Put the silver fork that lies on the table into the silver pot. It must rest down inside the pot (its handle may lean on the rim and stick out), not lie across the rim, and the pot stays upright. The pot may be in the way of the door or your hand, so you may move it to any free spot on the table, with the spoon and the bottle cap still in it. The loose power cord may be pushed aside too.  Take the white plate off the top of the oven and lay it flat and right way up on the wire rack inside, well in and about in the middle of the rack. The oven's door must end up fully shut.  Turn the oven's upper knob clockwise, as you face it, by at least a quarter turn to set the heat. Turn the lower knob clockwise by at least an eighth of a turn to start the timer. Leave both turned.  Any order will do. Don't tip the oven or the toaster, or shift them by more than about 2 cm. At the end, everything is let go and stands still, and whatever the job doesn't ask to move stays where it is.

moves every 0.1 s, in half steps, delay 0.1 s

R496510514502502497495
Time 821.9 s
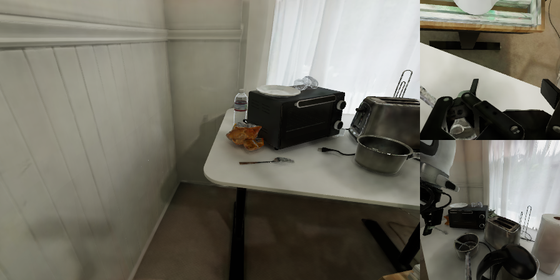C526 R644541363486592464404478483087e674433278

R494518526504504493495
R482542562510510483483
R473560593515516471487
R464574616517520464475
R459580632516520461485
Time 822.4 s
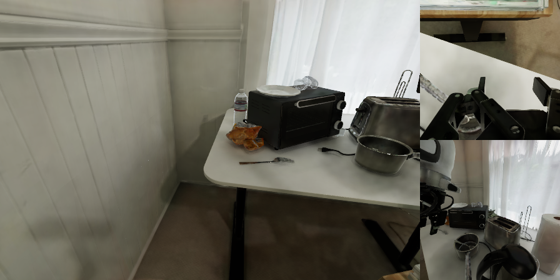C526 R642548373492596473401489489069e671431287

R459584641518522462471
R458588645520524463480
R462596643521526464483
R465600637522526467493
R473596616522524471495
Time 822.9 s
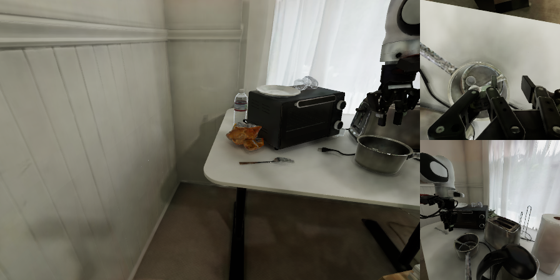C526 R635562394511598486401511501037e663429309

R480592597521520476500
R488570572515516483500
R493550551512512488500
R496526535509508493500
R497508524506504497500
